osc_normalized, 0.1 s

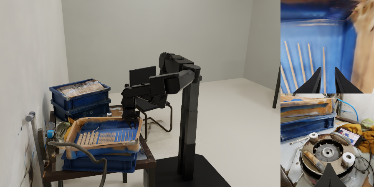R 530 -43 173, 73 63 -26, 65 -76 1, 0. L 561 389 185, -15 -7 -99, -94 33 12, 20. Base. Camera 936 1833 942, -26 -90 -34, -96 28 0

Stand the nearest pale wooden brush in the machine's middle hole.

[0.000, 0.000, 0.000, 0.000, 0.000, 0.000, 1.00, 0.015, -0.007, -0.002, -0.016, -0.005, 0.011, 0.60, 0.000, 0.000, 0.000]
